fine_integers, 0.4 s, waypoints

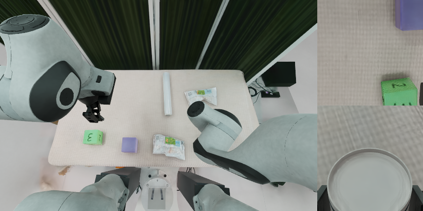R 286 -279 73, -16 -59 -79, -97 26 0, 63. L 324 254 298, -4 -1 -100, -100 -4 4, 85. Camera 160 30 766, 38 3 -92, 9 -100 1
28640,-27948,7317,15619,-20391,5312,6274,32396,25360,29800,22381,-21547,-382,8494

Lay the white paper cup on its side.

29766,-30330,8230,18027,-23296,1979,6300,32396,25360,29800,22381,-21547,-382,8493
